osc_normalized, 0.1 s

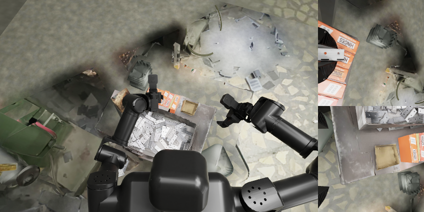R 423 -270 134, 22 36 -91, 87 -50 1, 91. L 565 86 76, 52 -1 -86, -1 -100 1, 23. Camera 17 45 1310, 36 1 -93, 1 -100 -1

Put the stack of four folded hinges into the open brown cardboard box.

[0.000, 0.000, 0.000, 0.000, 0.000, 0.000, -0.91, 0.000, 0.000, 0.000, -0.003, -0.001, -0.003, 0.65]
